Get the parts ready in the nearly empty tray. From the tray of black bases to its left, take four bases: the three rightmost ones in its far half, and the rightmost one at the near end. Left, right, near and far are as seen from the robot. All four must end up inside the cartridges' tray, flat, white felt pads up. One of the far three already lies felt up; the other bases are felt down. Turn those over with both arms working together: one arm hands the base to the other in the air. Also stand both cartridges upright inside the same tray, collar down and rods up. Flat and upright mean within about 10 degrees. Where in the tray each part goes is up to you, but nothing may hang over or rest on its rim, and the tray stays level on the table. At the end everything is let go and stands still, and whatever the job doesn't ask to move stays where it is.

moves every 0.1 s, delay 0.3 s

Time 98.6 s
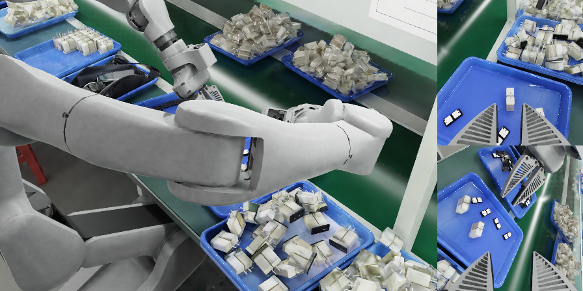C539 R533664472482564575523429567056e496589351 L503685502553577464444499417033e380593549

done
